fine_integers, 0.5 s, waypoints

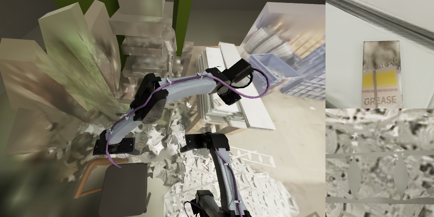R -390 -267 342, -48 -23 -85, -18 97 -16, 77. L 209 -368 851, 26 -71 -65, -94 -33 -2, 77. Camera -84 9 1236, 49 -5 -87, -6 -100 3
-39025,-26707,34215,1774,-26037,2720,7687,20913,-36839,85055,20249,-14481,9544,7748

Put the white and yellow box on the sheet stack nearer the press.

done
